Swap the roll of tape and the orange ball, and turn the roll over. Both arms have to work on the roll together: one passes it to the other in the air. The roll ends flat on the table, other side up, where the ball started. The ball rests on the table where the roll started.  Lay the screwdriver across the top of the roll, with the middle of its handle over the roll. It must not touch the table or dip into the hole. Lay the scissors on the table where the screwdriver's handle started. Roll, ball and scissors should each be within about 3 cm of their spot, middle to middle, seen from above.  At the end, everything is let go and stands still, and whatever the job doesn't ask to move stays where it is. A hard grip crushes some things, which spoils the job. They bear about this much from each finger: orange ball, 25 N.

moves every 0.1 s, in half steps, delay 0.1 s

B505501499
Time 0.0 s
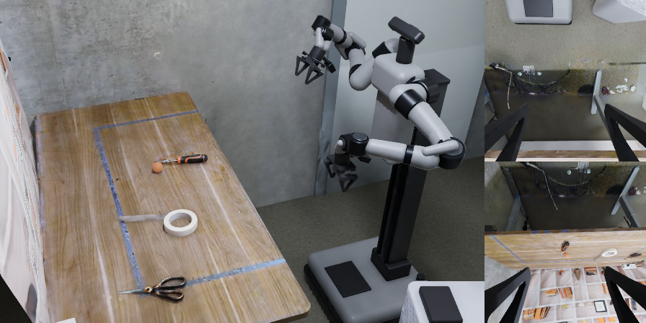C534 R560737746449583478534496406089e626734814 L588791642498600499533500406089e665734606

B509503500
B514504500
B517505500
B519506500
B519506500
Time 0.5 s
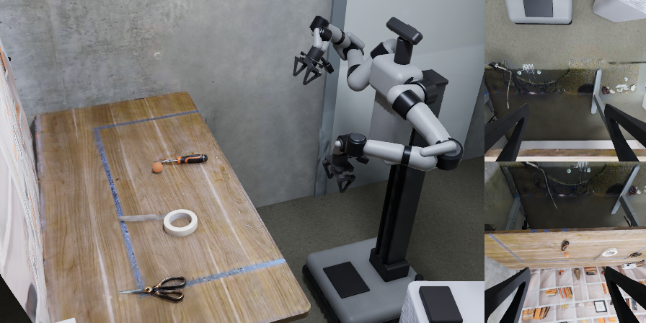C534 R557737745449583478534496406089e623734812 L585791640498600499533500406089e662734605

B519506500
B519506500
B519506500
B519506500
B519506500
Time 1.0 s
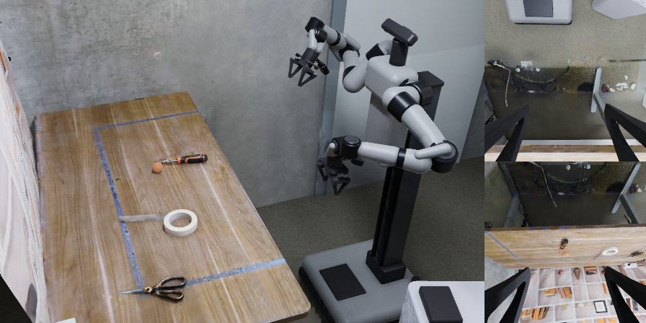C534 R552737741449583478534496406089e618734809 L580791636498600499533500406089e657734601

B519506500
B519506500
B518506500
B518507500
B518507499
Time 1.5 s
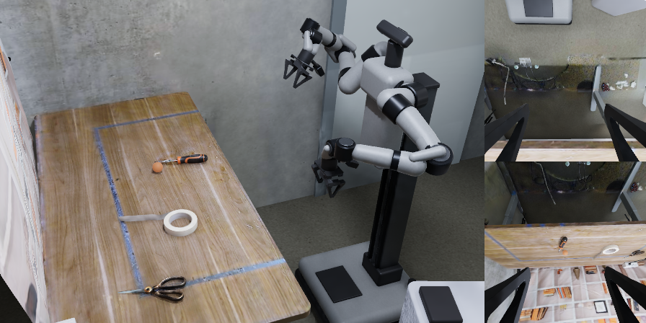C534 R547737738449583478534496406089e613734805 L575791633498600499533500406089e652734598

B519507500
B519506500
B519506500
B519506500
B519506500
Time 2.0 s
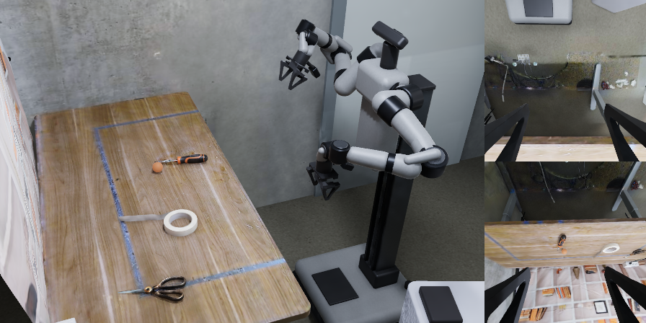C534 R542737734449583478534496406089e608734802 L570791629498600499533500406089e647734594

B519506500
B519506500
B519506500
B519506500
B519507500
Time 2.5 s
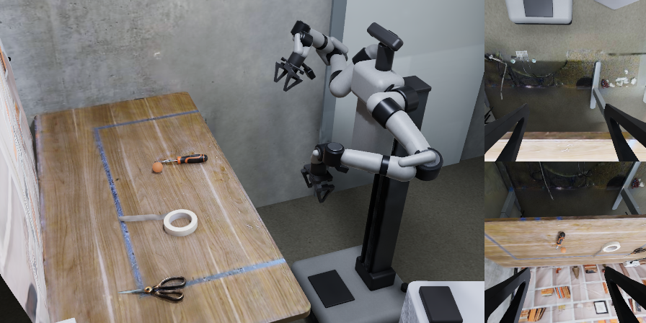C534 R537737731449583478534496406089e603734798 L565791626498600499533500406089e642734591

B518507500
B518507500
B518506500
B519506500
B519506500
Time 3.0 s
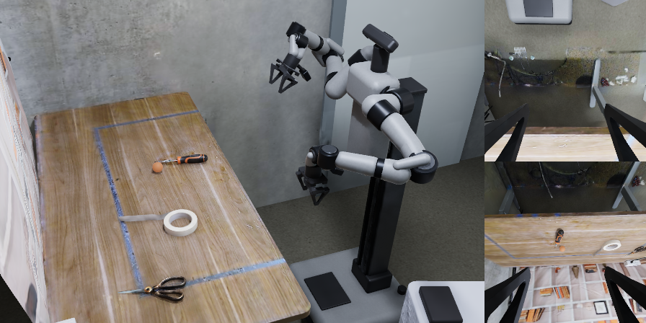C534 R532737727449583478534496406089e598734795 L560791622498600499533500406089e637734587

B519506500
B519506500
B519506500
B519506500
B519506500
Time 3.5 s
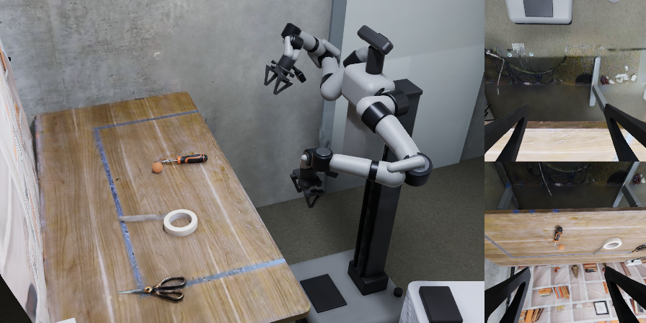C534 R528737724449583478534496406089e593734791 L555791619498600499533500406089e632734584

B519506500
B519507500
B518507500
B518507500
B518506500
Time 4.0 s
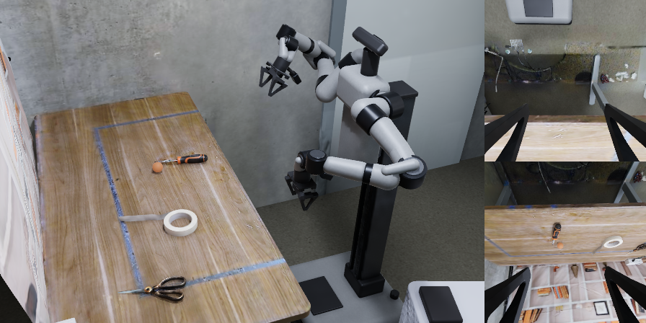C534 R522737720449583478534496406089e588734788 L550791615498600499533500406089e627734580

B519506500
B519506500
B519506500
B519506500
B519506500
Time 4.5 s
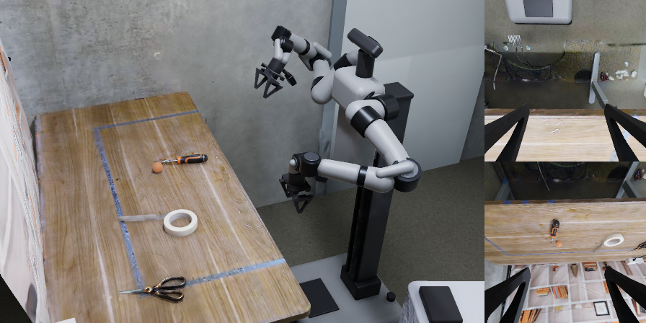C534 R517737717449583478534496406089e583734784 L545791612498600499533500406089e622734577

B519506500
B519506500
B519506500
B519507500
B519507499
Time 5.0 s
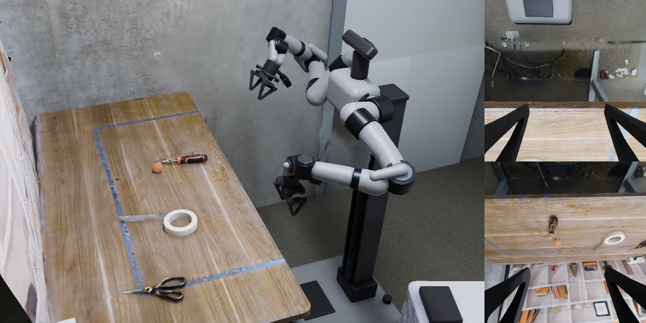C534 R512737713449583478534496406089e578734781 L540791608498600499533500406089e617734573

B519507499
B518506500
B518506500
B518506500
B519506500
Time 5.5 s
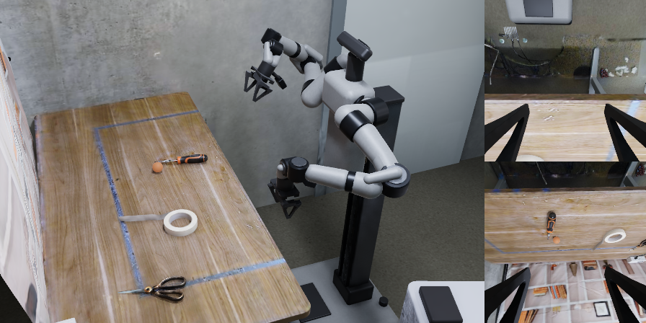C534 R507737710449583478534496406089e573734777 L535791605498600499533500406089e612734570

B519506500
B519506500
B519506500
B519506500
B519507500
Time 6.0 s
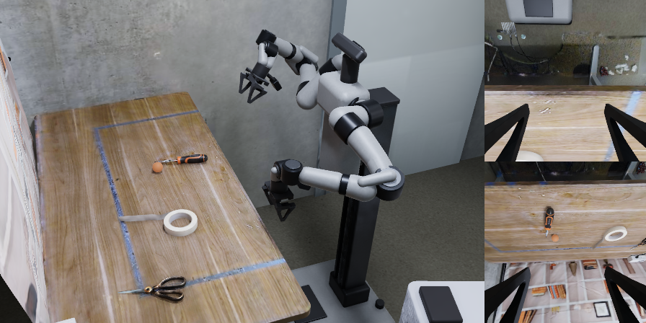C534 R502737706449583478534496406089e568734774 L530791601498600499533500406089e607734566

B519507500
B519507500
B519506500
B519506500
B519506500
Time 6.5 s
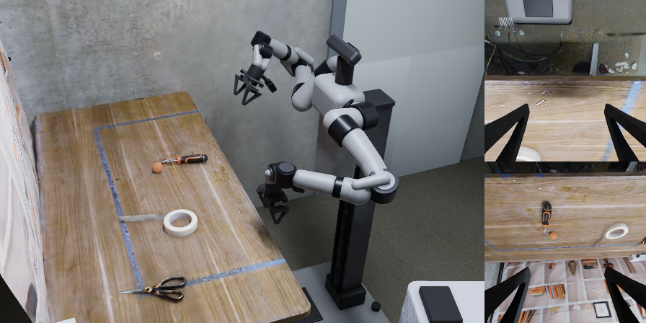C534 R497737703449583478534496406089e563734770 L525791598498600499533500406089e602734563

B518506500
B518506500
B518506500
B519506500
B519506500
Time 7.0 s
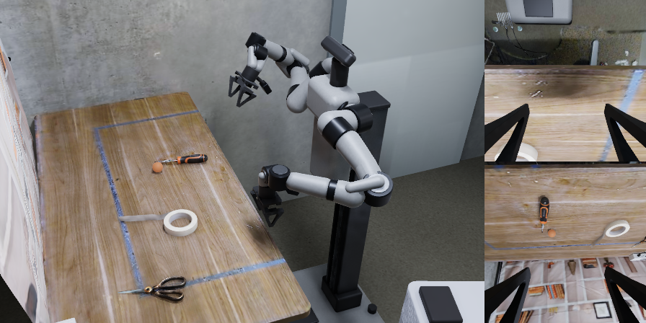C534 R492737699449583478534496406089e558734767 L520791594498600499533500406089e597734559

B519506500
B519507500
B519507500
B519507499
B519506500
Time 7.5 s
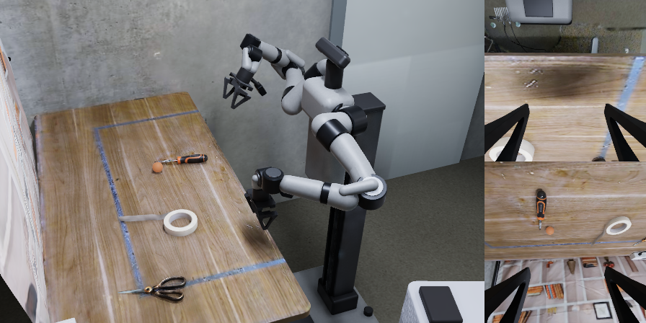C534 R487737696449583478534496406089e553734763 L515791591498600499533500406089e592734556

B519506500
B519506500
B519506500
B518506500
B518506500
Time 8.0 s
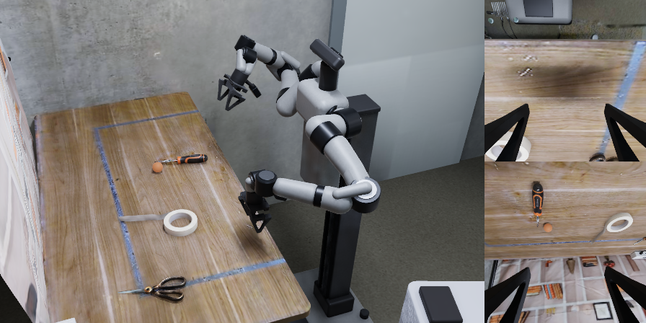C534 R482737692449583478534496406089e548734760 L510791587498600499533500406089e587734552

B518506500
B514505500
B509504500
B505503500
hold
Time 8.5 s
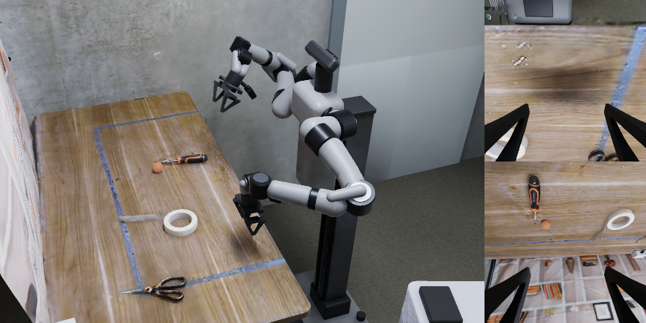C534 R479737690449583478534496406089e544734757 L506791585498600499533500406089e583734550

hold
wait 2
L490500499502498501500e496502501
L464500494503490505500e482510502
L425498490505480510500e461520508
L391496493508474513500e439522513
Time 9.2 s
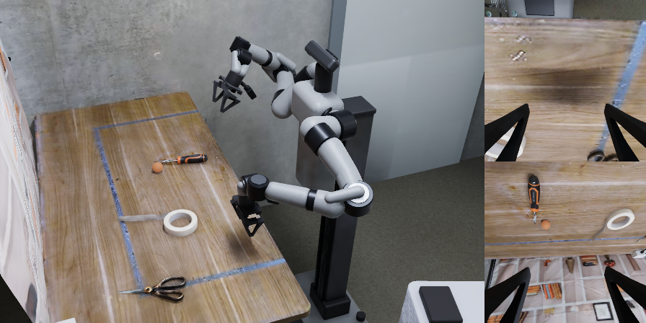C534 R479737690449583478534496406089e544734757 L501792584497600500538501408089e578735551

L367496506510474514500e416520518
L354492525506480515500e397510524
L352488543499486515500e384496532
L359486556494494513500e381480540
L375484559487500513500e388468544
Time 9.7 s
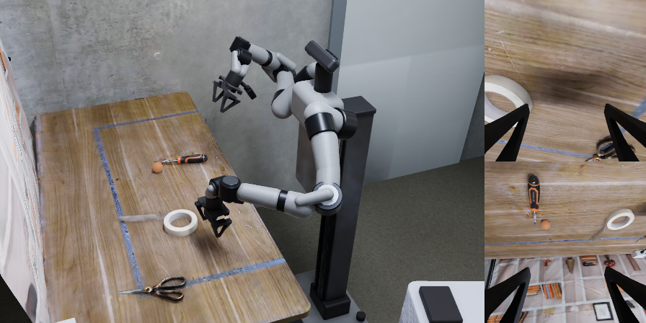C534 R478737690449583478534496406089e544734757 L470795589489599500552506415089e557737557

L395480555484502511500e402462545
L419480546484504509500e425464540
L447484526489502507500e453474526
L473490512494500504500e479488512
L491494503
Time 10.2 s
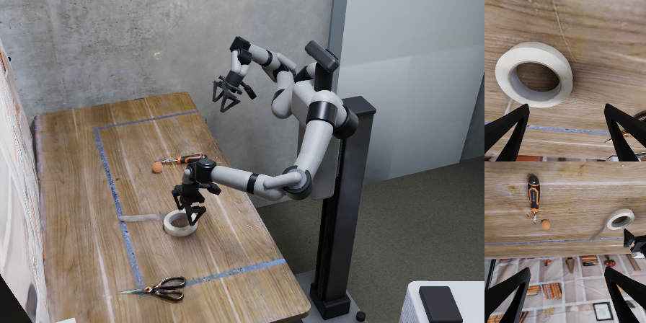C534 R478737690449583478534496406089e544734757 L454792598484598491549500413089e541731564

L497500497
L499500496
L499500496
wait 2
R498500499e500500500
R494498500495504496500e498500499
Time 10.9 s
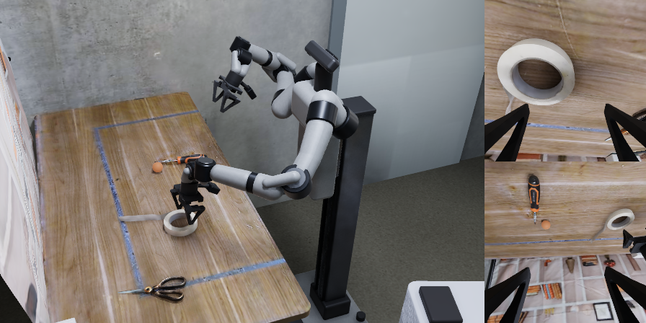C534 R478737690449583478534496406089e544734757 L453792598483598490550500413089e540731565

R485496501489510494500e496502501
R474492502482516490500e492504499
R466486501477520488500e487504500
R456484504471524486500e485506499
R449482506467526485500e484506499
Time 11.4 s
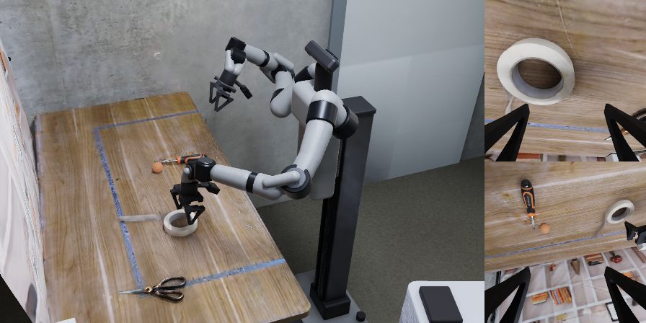C534 R472737690455585473521480404089e542735757 L453792598483598490550500413089e540731565

R442482508464530482500e482506498
R436480508463534479500e478506497
R431484511460536476500e476506496
R423484514458538475500e474506496
R418490517458540475500e472508495
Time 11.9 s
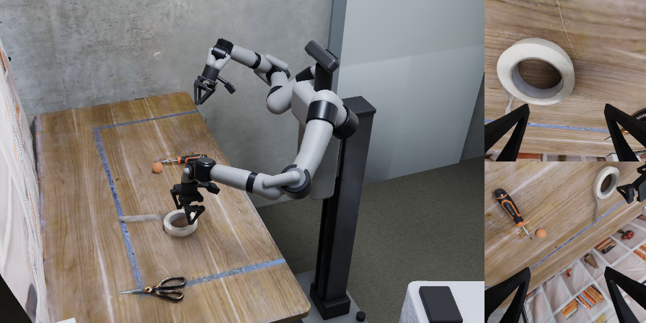C534 R457735692463583458485450415089e536737756 L453792598483598490550500413089e540731565

R414496517458542473500e470506494
R411502519457542471500e469506492
R411510521460544470500e467504491
R413518519462544468500e468504489
R416528516467544468500e466502489
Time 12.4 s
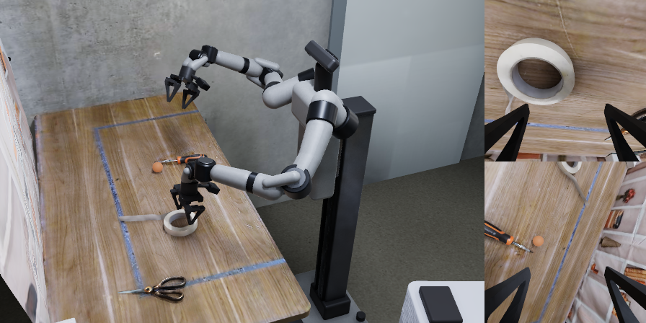C534 R436740696468576444441437449089e529738754 L453792598483598490550500413089e540731565

R421540516469544466500e467500487
R429548512474542466500e467500487
R436556508478540465500e465498484
R444562502482538466500e465496484
R453564501488536466500e468494483
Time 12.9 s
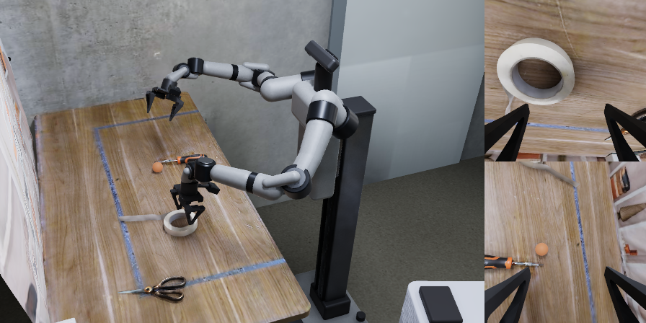C534 R420757698472574439411456489089e521738751 L453792598483598490550500413089e540731565

R464566501492534468500e468492483
R473566497496532469500e472492484
R482566496499530470500e473490485
R489564496503528473500e476490483
R494558498506524477500e478490484
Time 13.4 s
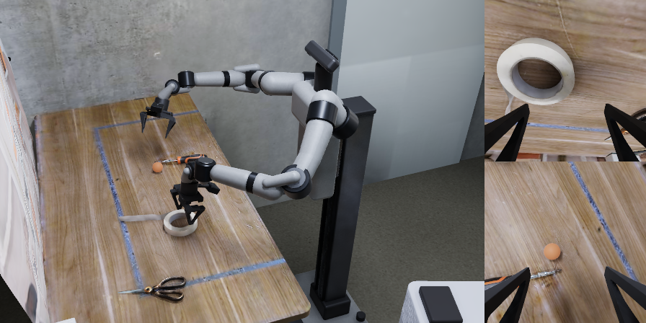C534 R416777697479580444402485515089e514736747 L453792598483598490550500413089e540731565

R500552500507520479500e479490487
R504544499508518482500e483490488
R504534501509514486500e487492489
R501526503508512490500e488494492
R501520504504510493500e492494493
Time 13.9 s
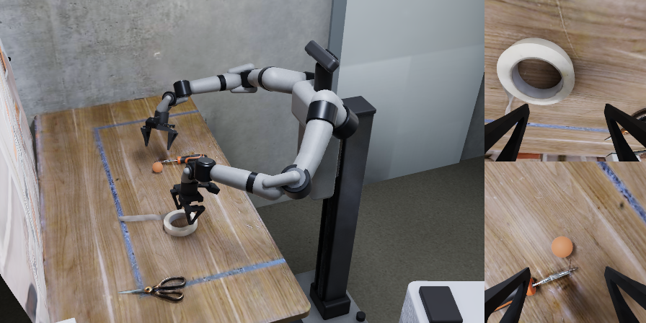C534 R418789697486587452404500527089e511735745 L453792598483598490550500413089e540731565

R499512504503506497500e495496496
R497502503e498498499
hold
hold
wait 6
R503516491500500500495 L498514499502500501495
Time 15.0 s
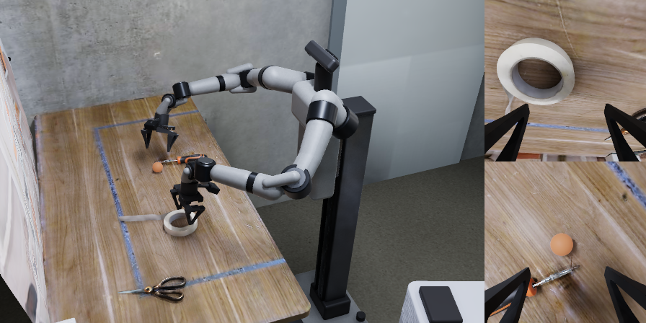C534 R418790698486588454405501530089e510735743 L453792598483598490550500413089e540731565

R504532482500500500495 L499528497502500501495
R505554472501500498492 L501548496500500500492
R505562468501500498492 L504562501503502499492
R502558469500500500492 L506562506503502497492
R498548470498500499492 L506554506503502499492
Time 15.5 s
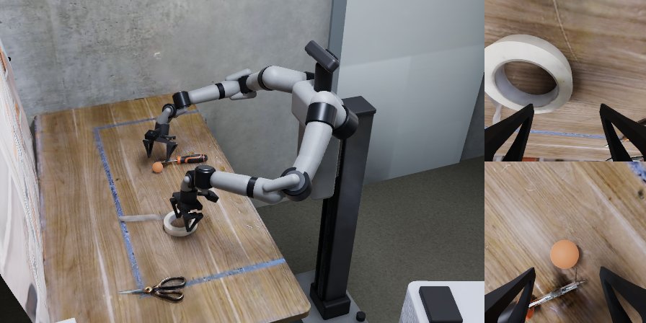C534 R418801692486588455405500531075e509740740 L452802595482598489551500414076e540734566

R496536482498500499492 L503536511503504499492
R498524482500498500492 L505526510501502498492e496506507
R496510488499498502495 L504518508501502498492
R497508491 L502514507502502501492
R499506496499498502492 L497502503502500501492
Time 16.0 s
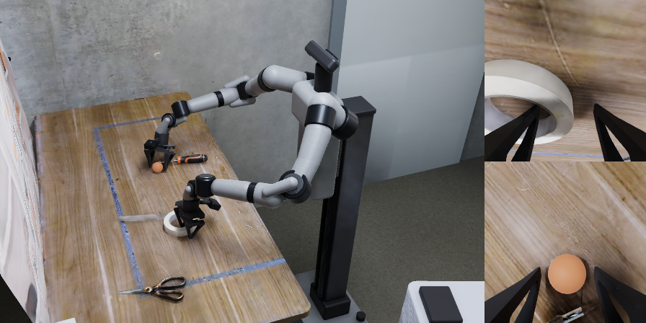C534 R417807689486588454405501531063e508744737 L453809597483598490550500413060e540737567

R499502497499498502495 L499500504502500501492
R501500498500498500492 L499498502500500500492
R500500500500500500492 L499498504500500500492
R501500498500500500492 L499498504500500500492
R501500498500498500492 L499498504502500501492
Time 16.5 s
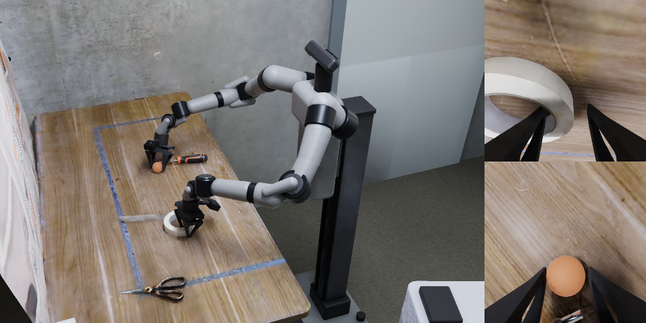C534 R417807689486588454405501531047e507744736 L453809597483598490550500413045e540737567

R503500499500498500492 L499498504502500501492
R503502499500500500492 L499498502500500500492
R503500499500500500493 L502502501500500500492
R500500500500500500495 L501500503500502500492
R500498500500500500495 L502502501500500500492
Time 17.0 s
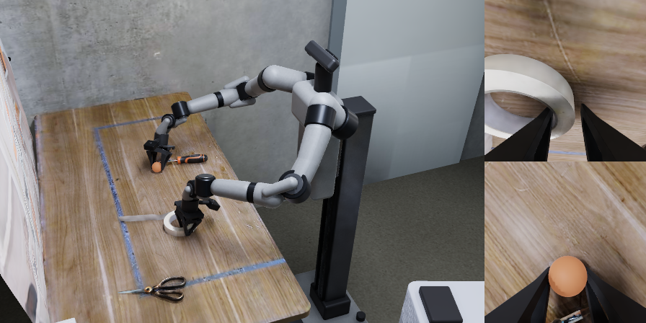C534 R417808689486588454405501531039e507744736 L453808597482598490550500413030e540737567

R502500501500500500506 L502502501500500500492
L500500500500500500492
L500500500500500500492
L500500500500500500492
L500500500500500500495
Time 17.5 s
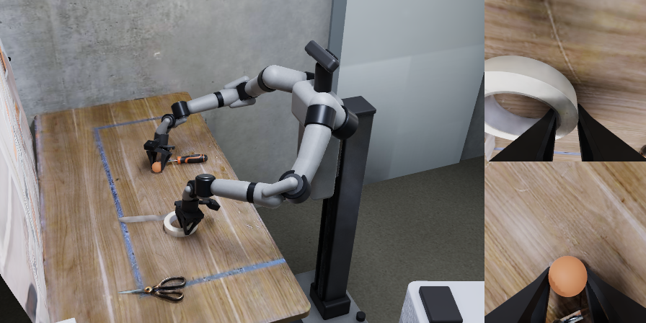C534 R417807689486588454405501531039e507744737 L453808597482598490550500413023e540737567

L500500500500500500495
R500484500 L500484500500500500506
R500468500 L500466500
R500436500 L499434502
R497412503 L496410492
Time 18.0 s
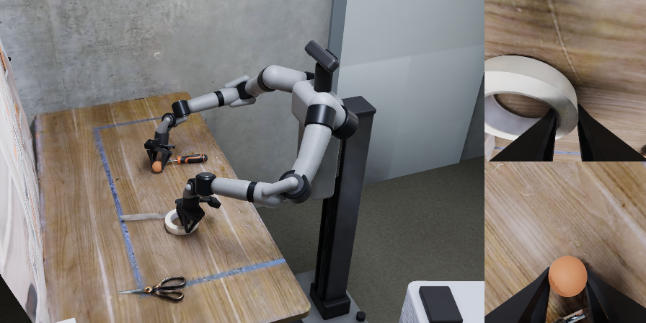C534 R418804688486588454405501531039e507742738 L454805598484598492549501413023e540735566

R493398502 L491398490
R494402504 L491400489
R501430504 L494426492
R501450503 L496444492e497450495
R502474501 L497472495e497462497
